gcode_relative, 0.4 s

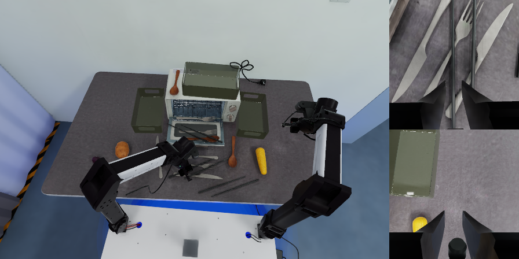R 390 -421 208, 48 -1 -88, -2 -100 0, 24. L 247 40 51, 14 -28 -95, -89 -45 1, 22. Camera -90 8 939, 52 0 -85, 4 -100 2

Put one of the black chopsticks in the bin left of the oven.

T1 G91 G1 X0.0 Y0.0 Z0.0 A0.1 B0.1 C0.0 S24.1
T2 G91 G1 X0.3 Y-2.0 Z-19.1 A-0.1 B-0.1 C0.0 S21.7
